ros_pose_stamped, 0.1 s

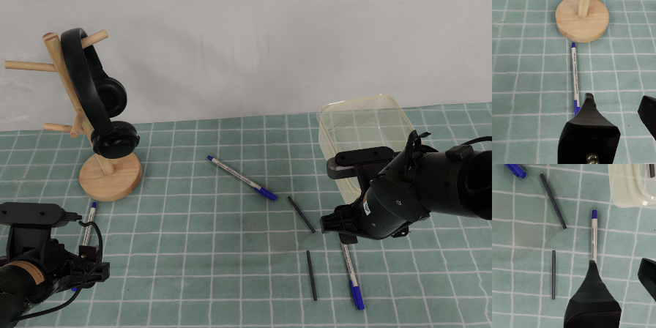R 322 -120 77, 24 2 -97, 11 -99 1, 45. L 288 299 97, 64 -4 -77, -9 -100 -2, 50. Camera 35 38 641, 60 2 -80, -1 -100 -4
right_pose: {position: {x: 0.3223, y: -0.1204, z: 0.0774}, orientation: {x: -0.991, y: -0.056, z: -0.120, w: 0.004}}
right_gripper: {position: 0.0449}
left_pose: {position: {x: 0.2882, y: 0.2993, z: 0.0968}, orientation: {x: 0.940, y: -0.043, z: 0.338, w: 0.006}}
left_gripper: {position: 0.0503}

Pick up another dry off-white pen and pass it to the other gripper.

right_pose: {position: {x: 0.3263, y: -0.1126, z: 0.0635}, orientation: {x: -0.991, y: -0.051, z: -0.120, w: 0.005}}
right_gripper: {position: 0.0447}
left_pose: {position: {x: 0.2883, y: 0.2992, z: 0.0970}, orientation: {x: 0.940, y: -0.043, z: 0.338, w: 0.007}}
left_gripper: {position: 0.0499}
